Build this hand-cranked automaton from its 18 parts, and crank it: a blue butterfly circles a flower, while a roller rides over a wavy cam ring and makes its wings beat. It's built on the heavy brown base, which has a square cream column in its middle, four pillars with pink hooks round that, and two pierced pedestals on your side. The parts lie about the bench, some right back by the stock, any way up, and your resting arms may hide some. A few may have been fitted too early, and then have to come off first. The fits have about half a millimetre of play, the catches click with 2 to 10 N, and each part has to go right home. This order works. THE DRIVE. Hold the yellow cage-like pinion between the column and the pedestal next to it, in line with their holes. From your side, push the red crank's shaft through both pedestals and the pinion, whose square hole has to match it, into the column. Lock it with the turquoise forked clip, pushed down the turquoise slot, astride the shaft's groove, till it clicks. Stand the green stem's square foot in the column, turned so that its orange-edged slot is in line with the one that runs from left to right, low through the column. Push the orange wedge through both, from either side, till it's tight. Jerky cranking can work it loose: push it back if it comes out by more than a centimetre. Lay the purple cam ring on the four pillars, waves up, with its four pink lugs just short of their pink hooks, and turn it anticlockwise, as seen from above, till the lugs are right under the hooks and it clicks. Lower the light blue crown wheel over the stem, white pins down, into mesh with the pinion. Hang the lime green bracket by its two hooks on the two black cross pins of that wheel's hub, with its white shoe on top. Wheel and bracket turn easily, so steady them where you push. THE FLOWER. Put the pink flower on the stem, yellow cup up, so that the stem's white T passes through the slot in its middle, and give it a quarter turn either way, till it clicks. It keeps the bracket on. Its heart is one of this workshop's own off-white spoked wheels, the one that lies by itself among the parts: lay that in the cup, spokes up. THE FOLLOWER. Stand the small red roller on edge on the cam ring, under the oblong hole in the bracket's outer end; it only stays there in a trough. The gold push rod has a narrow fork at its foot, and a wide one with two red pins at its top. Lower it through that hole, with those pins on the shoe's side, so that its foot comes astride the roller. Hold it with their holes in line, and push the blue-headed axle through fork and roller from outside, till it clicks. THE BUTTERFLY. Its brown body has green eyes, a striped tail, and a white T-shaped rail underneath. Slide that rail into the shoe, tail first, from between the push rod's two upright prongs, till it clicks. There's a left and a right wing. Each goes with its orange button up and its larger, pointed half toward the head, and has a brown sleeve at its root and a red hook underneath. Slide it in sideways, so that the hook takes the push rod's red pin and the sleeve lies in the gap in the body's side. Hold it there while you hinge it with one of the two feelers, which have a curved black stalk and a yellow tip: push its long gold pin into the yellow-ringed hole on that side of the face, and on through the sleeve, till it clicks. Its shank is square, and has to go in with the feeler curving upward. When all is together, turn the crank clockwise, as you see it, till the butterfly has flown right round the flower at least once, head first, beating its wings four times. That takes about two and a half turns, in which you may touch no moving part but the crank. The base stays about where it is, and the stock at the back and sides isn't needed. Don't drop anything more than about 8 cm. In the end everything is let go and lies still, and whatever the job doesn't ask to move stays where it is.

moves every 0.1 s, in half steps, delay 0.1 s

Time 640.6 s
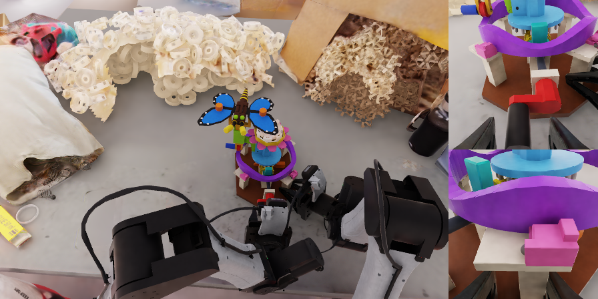C552 R538681361427523564567502575036 L523672341500528596600504499041

R510490511506504497500
R508490509506504497500
R505490507506502497500 L502504498
R503490506 L502504498
R503492504
